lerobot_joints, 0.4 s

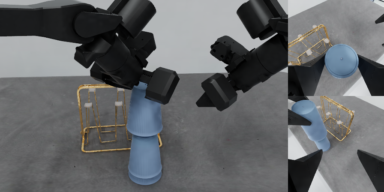R joints 31 52 54 -50 -10 -10, 206 -140 220, 48 50 -72, 71 -70 -1, 75. L joints -60 78 71 -41 -14 -13, 224 0 230, 54 -43 -72, -65 -76 -3, 58. Camera -315 43 491, 89 -7 -45, -7 -100 0
{"right_j1.pos": 31.0, "right_j2.pos": 51.6, "right_j3.pos": 54.3, "right_j4.pos": -49.9, "right_j5.pos": -10.4, "right_j6.pos": -10.2, "right_grip.pos": 88, "left_j1.pos": -60.1, "left_j2.pos": 78.3, "left_j3.pos": 71.2, "left_j4.pos": -41.2, "left_j5.pos": -14.4, "left_j6.pos": -13.4, "left_grip.pos": 67}

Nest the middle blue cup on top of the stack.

{"right_j1.pos": 31.0, "right_j2.pos": 51.6, "right_j3.pos": 54.3, "right_j4.pos": -49.9, "right_j5.pos": -10.4, "right_j6.pos": -10.2, "right_grip.pos": 88, "left_j1.pos": -60.1, "left_j2.pos": 77.5, "left_j3.pos": 65.2, "left_j4.pos": -35.9, "left_j5.pos": -13.8, "left_j6.pos": -14.2, "left_grip.pos": 55}
